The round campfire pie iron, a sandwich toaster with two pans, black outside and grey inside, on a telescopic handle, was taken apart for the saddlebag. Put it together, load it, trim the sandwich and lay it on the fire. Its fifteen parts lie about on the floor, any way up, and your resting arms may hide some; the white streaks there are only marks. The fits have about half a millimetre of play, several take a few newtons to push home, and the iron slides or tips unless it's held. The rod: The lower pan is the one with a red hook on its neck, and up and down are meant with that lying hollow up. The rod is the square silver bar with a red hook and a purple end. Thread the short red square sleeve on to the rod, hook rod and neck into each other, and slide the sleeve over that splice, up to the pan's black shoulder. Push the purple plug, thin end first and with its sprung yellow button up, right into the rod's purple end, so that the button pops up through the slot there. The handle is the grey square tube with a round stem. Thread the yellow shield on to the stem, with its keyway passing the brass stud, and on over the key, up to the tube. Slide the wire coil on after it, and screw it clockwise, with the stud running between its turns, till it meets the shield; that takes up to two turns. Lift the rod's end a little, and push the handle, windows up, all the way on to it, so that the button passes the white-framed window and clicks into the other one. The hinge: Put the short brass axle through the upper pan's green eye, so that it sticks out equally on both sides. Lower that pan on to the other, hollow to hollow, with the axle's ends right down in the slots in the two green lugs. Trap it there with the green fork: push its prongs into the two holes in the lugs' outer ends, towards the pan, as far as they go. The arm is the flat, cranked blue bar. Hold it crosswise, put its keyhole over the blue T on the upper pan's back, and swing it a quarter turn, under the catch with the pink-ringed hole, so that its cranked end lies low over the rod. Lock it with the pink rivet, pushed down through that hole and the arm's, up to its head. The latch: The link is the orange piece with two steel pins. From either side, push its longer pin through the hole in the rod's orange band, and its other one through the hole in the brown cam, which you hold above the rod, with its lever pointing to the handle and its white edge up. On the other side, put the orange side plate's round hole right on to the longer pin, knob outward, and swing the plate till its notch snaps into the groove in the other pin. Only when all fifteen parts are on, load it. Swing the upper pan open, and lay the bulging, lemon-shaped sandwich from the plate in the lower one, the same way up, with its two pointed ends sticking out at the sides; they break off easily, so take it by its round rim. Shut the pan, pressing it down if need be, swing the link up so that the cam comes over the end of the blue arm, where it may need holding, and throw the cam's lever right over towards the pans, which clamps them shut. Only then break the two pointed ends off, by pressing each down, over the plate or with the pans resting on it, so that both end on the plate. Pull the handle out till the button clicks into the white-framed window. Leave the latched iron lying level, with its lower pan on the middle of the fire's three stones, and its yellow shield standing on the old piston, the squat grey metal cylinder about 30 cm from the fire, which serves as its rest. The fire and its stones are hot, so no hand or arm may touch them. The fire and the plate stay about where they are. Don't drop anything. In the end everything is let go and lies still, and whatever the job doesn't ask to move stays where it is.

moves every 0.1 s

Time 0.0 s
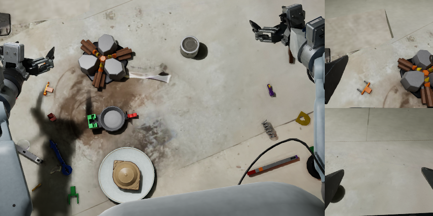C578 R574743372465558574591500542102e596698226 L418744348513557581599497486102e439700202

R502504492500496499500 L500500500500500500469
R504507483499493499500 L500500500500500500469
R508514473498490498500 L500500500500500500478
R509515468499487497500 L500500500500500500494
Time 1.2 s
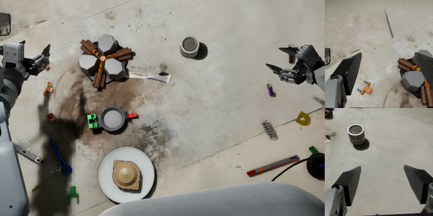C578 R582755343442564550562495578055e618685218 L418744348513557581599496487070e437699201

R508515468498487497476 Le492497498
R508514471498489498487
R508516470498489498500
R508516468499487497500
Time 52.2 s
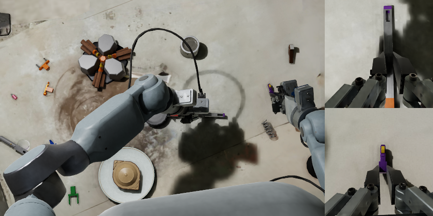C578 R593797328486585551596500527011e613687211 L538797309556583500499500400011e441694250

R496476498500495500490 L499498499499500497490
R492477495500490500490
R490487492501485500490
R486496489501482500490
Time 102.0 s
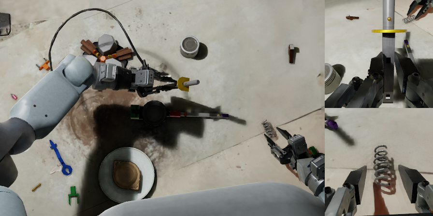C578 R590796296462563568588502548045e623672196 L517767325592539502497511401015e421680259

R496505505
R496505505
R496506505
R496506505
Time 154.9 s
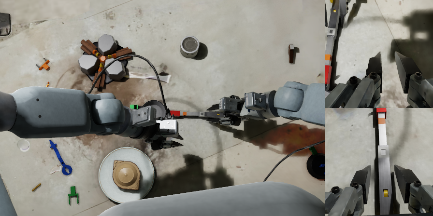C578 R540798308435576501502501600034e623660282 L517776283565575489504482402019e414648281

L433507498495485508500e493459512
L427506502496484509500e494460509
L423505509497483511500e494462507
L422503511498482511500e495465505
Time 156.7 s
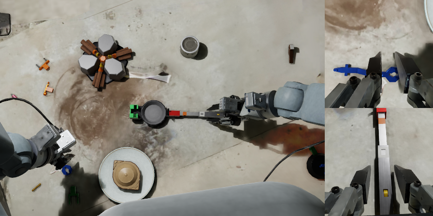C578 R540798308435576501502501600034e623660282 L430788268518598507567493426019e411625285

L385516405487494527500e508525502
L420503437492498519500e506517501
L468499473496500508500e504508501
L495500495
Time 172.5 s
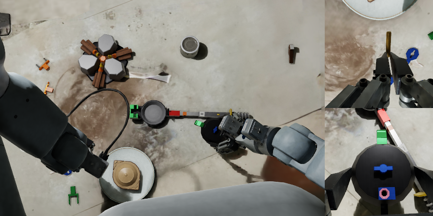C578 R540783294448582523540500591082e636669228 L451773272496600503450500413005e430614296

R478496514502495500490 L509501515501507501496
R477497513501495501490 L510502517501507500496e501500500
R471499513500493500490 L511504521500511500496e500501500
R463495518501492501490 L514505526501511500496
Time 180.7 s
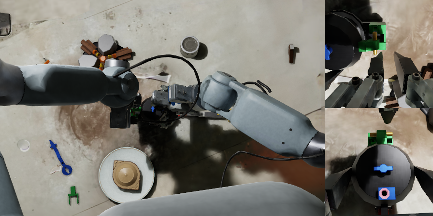C578 R495786309443582501502500600082e605690258 L478782312501600507400501500016e420639289

L499497502
R500504499 L500498503
R500507500499499500490 L501498502
R500508500 L501498503
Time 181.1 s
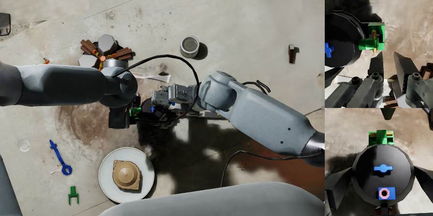C578 R495788309443582500501501600082e604690259 L478782312501600507400501500016e420639288

R501506501 L501498503
R500503500 L501498503
L501498503
L501499503
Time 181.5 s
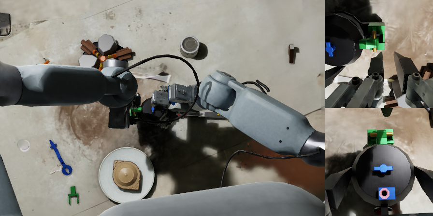C578 R495789309443582500501501600082e604690259 L478782312501600507400501501016e420639288

L501499503
L501499503
L500499503
L501499502
L501499502
L500499503
L500499503
L500499503
L500499502
L501499502
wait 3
R501502499500500501490
R501504499
R501505499
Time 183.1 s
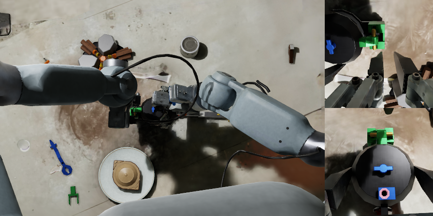C578 R495790309442582500501501600082e603690259 L478782312501600507400501501016e420638288

R500505499
R499504498
R500505498
R501506498
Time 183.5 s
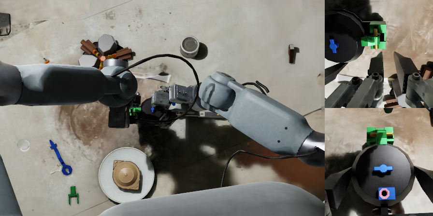C578 R494791309442581500501500600082e603691259 L478781312501600507400501501016e420638288

R502506498
R502505498
R502504498
R502503498
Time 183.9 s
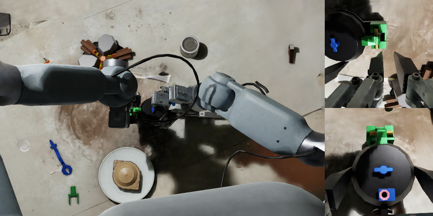C578 R494792309442581500501501600082e602691259 L478781312501600507400501501016e420638288

R502503498
R502503498
R502503498
R502502498
R502502498
R501502499
R501501499
R501501499
R501501499
R501501499
R501501499
R501501499
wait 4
R501496499
R501492498
R500489499
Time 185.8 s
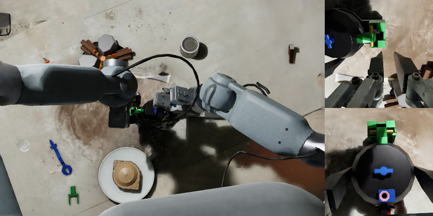C578 R496792308443582499501501600082e603691259 L478781312501600507400501501016e420638288

R495485501
R494487503
R495490503
R496495504
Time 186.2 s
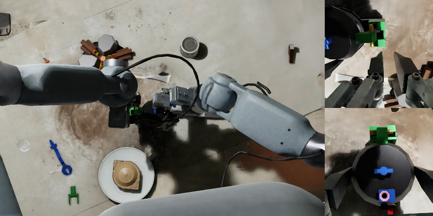C578 R496790307443582499501501600082e604690258 L478781312501600507400501501016e420638288

R496498504
R496497504
R495495504
R495495504
R495495504
R495495504
R495495504
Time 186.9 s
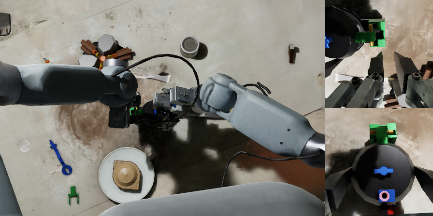C578 R496790307443582499501502600082e604690258 L478781312501600507400501501016e420638288

R495494504
R497495504
R498496503
R498497503
R498497503
R498497503
R498497503
R498497503
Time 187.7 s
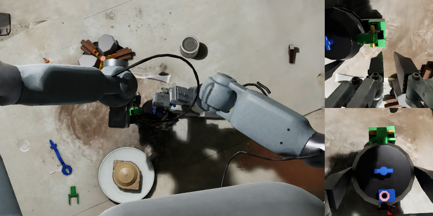C578 R495790308443582499501501600082e604690258 L478781312501600507400501501016e420638288

R499498502
R499498501
hold
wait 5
R501502500500498494490
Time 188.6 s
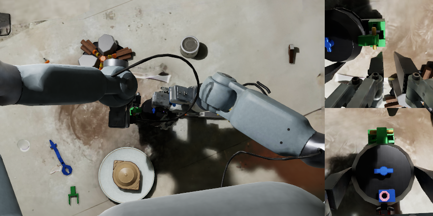C578 R496790308444583500501501600082e604690259 L478781312501600507400501501016e420638288

R501503500500497487490
R495501499500497492490
R494502498
R502507497
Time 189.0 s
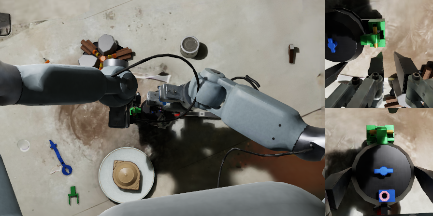C578 R495790309451587499498501600082e601690263 L478781312501600507400501501016e420638288

R501507498
R500506498
R501507498
R501506497
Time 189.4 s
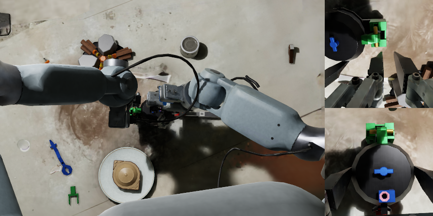C578 R495791309451587499498500600082e600691263 L478781312501600507400501501016e420638288

R502505497
R502504497
R502504497
R502504497
R502504497
R502504497
R501503498
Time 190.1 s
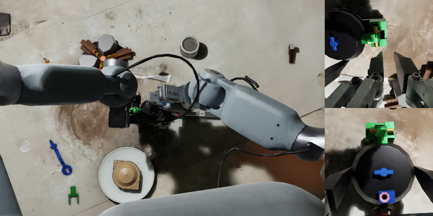C578 R495792309451587499498500600082e600691263 L478781312501600507400501501016e420638288

R501502498
R501502498
R501501498
R501501498
R501501498
R501501498
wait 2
R501497499
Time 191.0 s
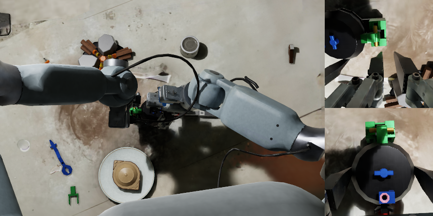C578 R495792308451587499498500600082e600691262 L478781312501600507400501501016e420638288

R501492499
R501489500
R497486503
R496488504
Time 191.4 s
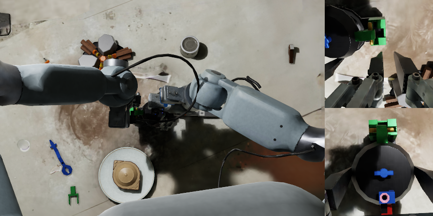C578 R496790307453588498498501600082e602690262 L478781312501600507400501501016e420638288

R496491505
R496495505
R496498505
R496497505
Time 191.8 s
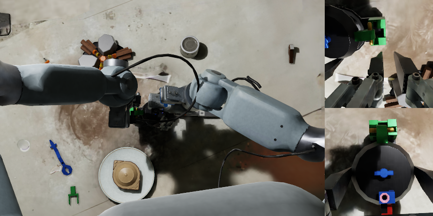C578 R497790307453588498498501600082e602690262 L478781312501600507400501501016e420638288

R496496505
R496495505
R495495505
R495495505
R496495505
R496495505
R496495505
R496495505
R496495505
R496496505
R497497504
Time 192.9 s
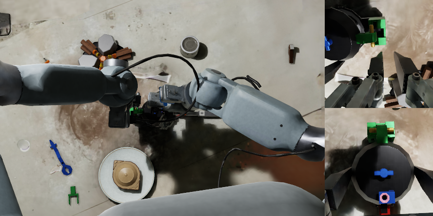C578 R496790308452588498498501600082e602690262 L478781312501600507400501501016e420638288

R498498502
R499498501
R499498501
hold
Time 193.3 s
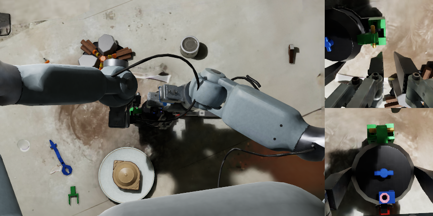C578 R495789308452587498498501600082e601690263 L478781312501600507400501501016e420638288

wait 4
R501502500500499494490
R501503500500497488490
R495502498501497493490
R496504499
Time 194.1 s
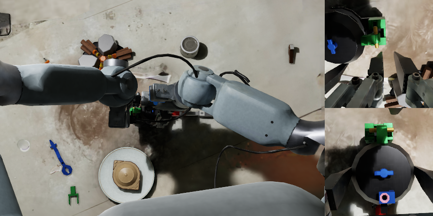C578 R495789309460592499496500600082e598690266 L478781312501600507400501501016e420638288

R502507497
R501507497
R500507496
R500508496
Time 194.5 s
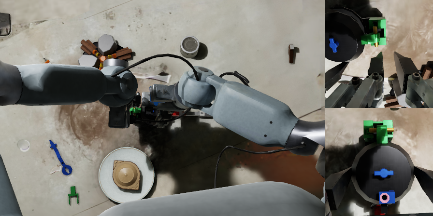C578 R495791309460592499496499600082e597690266 L478781312501600507400501501016e420638288

R501507496
R502505496
R502505496
R502505496
R502505496
R502504496
R503504496
R502504496
R502504496
R502504496
R502504496
R502504496
R502504496
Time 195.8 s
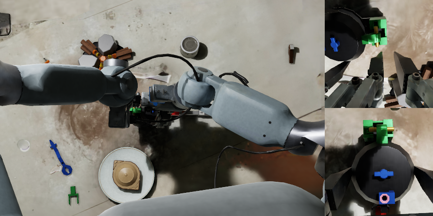C578 R495792309460592499496499600082e597690266 L478781312501600507400501501016e420638288

R502504496
R502504496
R502503497
R502503497
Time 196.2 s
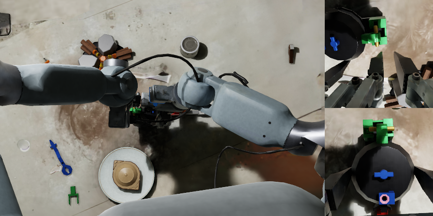C578 R495792309460592499496499600082e597691266 L478781312501600507400501501016e420638288

R502502497
R502502498
R501501498
hold
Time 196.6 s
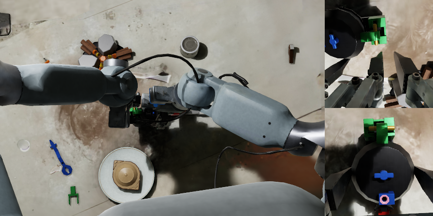C578 R495793308461592499495499600082e597691266 L478781312501600507400501501016e420638288

hold
hold
hold
R501495499
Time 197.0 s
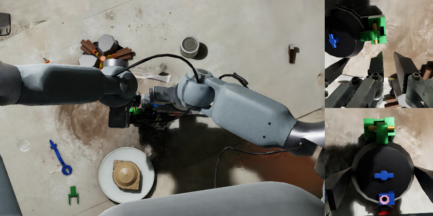C578 R495793308461592498495500600082e597691266 L478781312501600507400501501016e420638288

R501490498
R499488499
R495486500
R495492502
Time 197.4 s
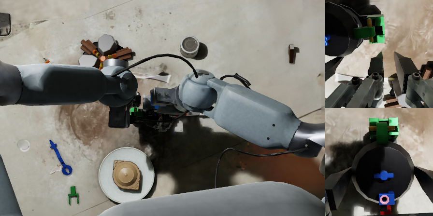C578 R497790306462592498495500600082e599690265 L478781312501600507400501501016e420638288

R495498503
R496499504
R495497504
R495496504
